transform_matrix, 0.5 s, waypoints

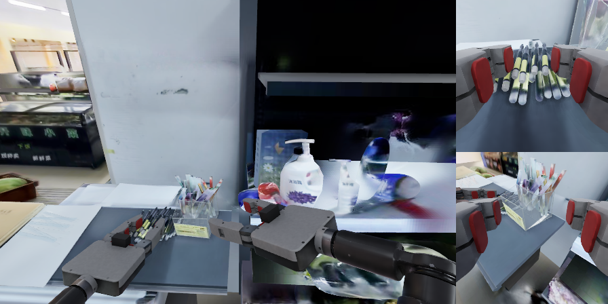R 540 -5 141, 70 61 -38, 66 -75 0, 106. L 625 260 35, 96 -16 -22, -18 -98 -6, 64. Base. Camera 65 1 546, 91 0 -41, 1 -100 0
right matrix: 0.288 0.659 0.695 0.540 0.249 -0.752 0.610 -0.005 0.925 -0.002 -0.380 0.141; gripper: 0.106
left matrix: 0.211 -0.177 0.961 0.625 -0.101 -0.982 -0.159 0.260 0.972 -0.063 -0.225 0.035; gripper: 0.064
base: 0.000 0.000 0.000

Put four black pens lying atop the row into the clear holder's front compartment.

right matrix: 0.289 0.658 0.695 0.540 0.251 -0.753 0.609 -0.005 0.924 -0.001 -0.383 0.141
left matrix: 0.210 -0.175 0.962 0.626 -0.101 -0.982 -0.157 0.258 0.972 -0.064 -0.224 0.034; gripper: 0.047
